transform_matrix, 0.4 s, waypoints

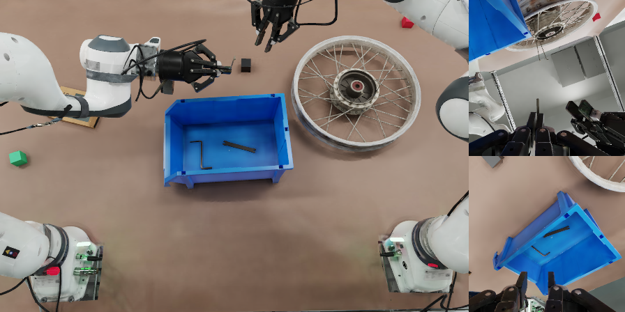R 484 -74 339, -39 31 -87, -63 -78 1, 26. L 428 25 311, -2 -99 -13, 94 -7 33, 2. Camera -81 4 1065, 33 1 -94, -1 -100 -1
right matrix: 0.673 -0.631 -0.387 0.484 -0.551 -0.776 0.307 -0.074 -0.494 0.007 -0.869 0.339; gripper: 0.026
left matrix: 0.338 0.941 -0.023 0.428 0.117 -0.067 -0.991 0.025 -0.934 0.332 -0.132 0.311; gripper: 0.002

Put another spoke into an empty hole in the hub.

right matrix: 0.667 -0.635 -0.390 0.483 -0.551 -0.773 0.316 -0.073 -0.502 0.005 -0.865 0.336
left matrix: -0.008 1.000 0.007 0.450 0.006 0.007 -1.000 -0.033 -1.000 -0.008 -0.006 0.293; gripper: 0.000
